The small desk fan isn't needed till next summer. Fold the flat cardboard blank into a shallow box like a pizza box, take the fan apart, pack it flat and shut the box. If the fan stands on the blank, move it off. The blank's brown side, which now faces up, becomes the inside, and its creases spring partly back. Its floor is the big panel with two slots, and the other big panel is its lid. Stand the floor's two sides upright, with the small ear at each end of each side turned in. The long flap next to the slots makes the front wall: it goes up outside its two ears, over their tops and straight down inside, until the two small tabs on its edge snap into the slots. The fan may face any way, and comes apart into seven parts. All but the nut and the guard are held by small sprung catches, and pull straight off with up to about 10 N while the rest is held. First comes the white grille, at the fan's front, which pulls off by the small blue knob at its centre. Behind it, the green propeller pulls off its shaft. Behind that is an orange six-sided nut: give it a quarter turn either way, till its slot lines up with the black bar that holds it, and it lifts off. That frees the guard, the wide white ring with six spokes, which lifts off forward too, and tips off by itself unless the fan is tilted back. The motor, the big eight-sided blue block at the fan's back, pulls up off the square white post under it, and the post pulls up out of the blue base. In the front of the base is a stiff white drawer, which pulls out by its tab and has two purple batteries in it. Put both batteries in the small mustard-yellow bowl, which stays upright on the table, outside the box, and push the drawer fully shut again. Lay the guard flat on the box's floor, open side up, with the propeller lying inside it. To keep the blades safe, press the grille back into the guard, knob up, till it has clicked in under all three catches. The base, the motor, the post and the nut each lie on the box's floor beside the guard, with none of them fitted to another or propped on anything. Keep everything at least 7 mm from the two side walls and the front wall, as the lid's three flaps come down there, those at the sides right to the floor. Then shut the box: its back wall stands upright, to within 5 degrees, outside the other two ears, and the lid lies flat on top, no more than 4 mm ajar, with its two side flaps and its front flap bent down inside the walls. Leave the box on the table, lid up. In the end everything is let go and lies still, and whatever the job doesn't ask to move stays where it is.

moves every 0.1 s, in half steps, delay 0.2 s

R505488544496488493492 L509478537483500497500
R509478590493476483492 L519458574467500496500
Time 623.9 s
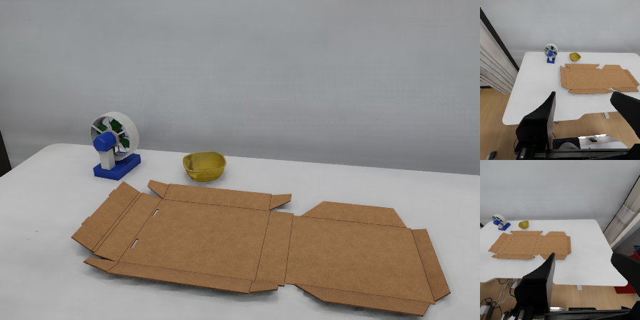C527 R564528313508550586599506488100 L426534339522555581597494477100

R502478626493466475489 L533454606458500496500
R493480640498462470492 L542464622461498497500
R476496637500460467489 L549490625464498501500
R457506635502458469493 L555508624468498502500
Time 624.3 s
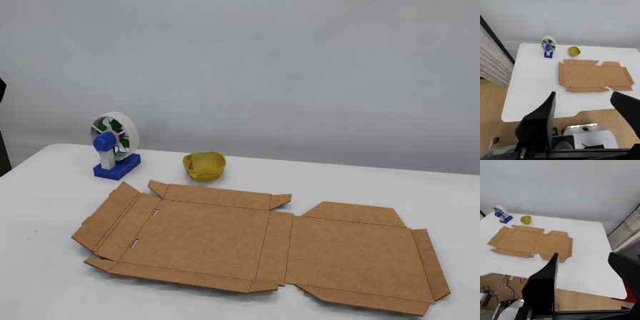C527 R565527326501555583600498501088 L429529349524569568597488478100

R445520627502460471491 L560528617471498506495
R438530620504460471493 L565540612473498505495
R425542606505458473491 L567554603475500507500
R415550598507456472494 L568564597477500507500
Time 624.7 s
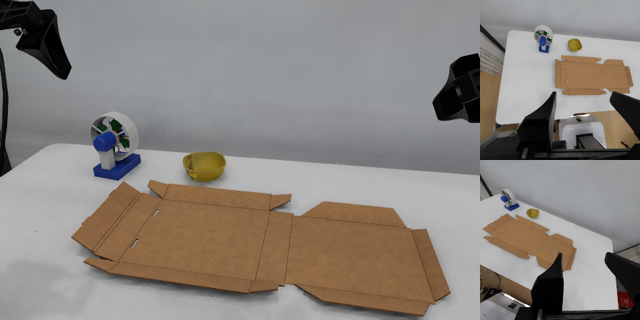C527 R558531347490559580595483524075 L438531369522582552597486481097

R408556583508456476492 L570578586479500506500
R402562574508456476494 L571582580481500508500
R399570558508456478492 L569590570481500508500
R396572551510458480494 L568598564482500510500
